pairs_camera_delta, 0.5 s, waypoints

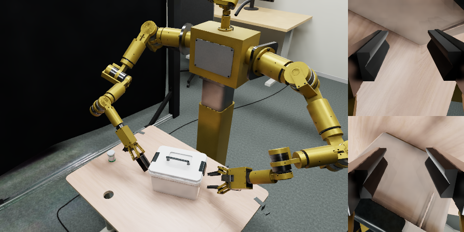R -132 246 1295, 55 83 0, 15 -10 98, 45. L 166 294 1217, -57 24 79, 7 -94 34, 44. Camera 1000, 0 -83 -56

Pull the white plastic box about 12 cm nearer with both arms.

R: position x=+13 y=+1 z=-3 rotation rx=+0.0 ry=-0.2 rz=-0.2 grip=-45 | L: position x=-11 y=-1 z=+2 rotation rx=+0.0 ry=+0.4 rz=+0.3 grip=-44
